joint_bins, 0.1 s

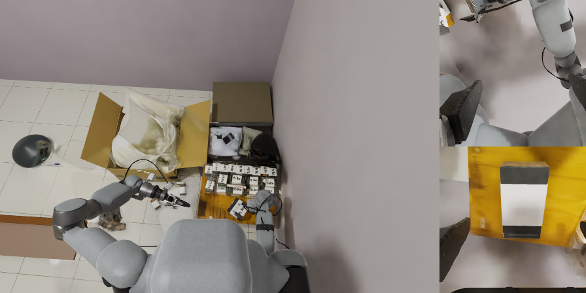R joints -71 90 34 90 -99 4 -80, 287 -272 66, 0 -18 -98, 100 5 0, 99. L joints 12 -34 71 -71 -82 30 79, 268 134 315, -33 -93 -17, -22 -10 97, 78. Camera 47 -34 1469, 43 2 -90, 1 -100 -1

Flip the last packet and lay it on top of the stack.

129 128 129 122 128 128 134 255 128 128 128 128 128 128 128 197
